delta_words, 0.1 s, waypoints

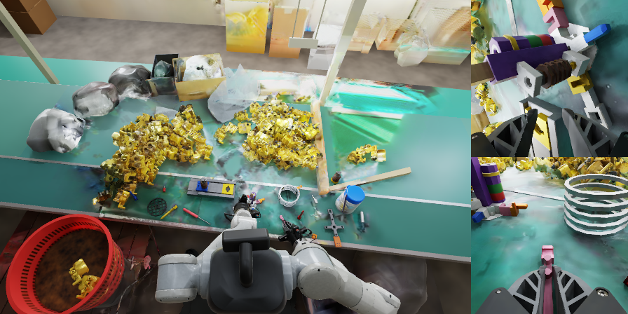R 244 1298 432, -32 48 82, 94 1 35, 8. L 16 1244 532, -5 69 72, -18 70 -69, 27. Camera 1310, -1 84 54, 100 1 0

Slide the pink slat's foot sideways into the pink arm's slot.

R right 10 down 3 near 4 cw 1 tipright 1 close 8 L left 1 tipaway 0 open 1
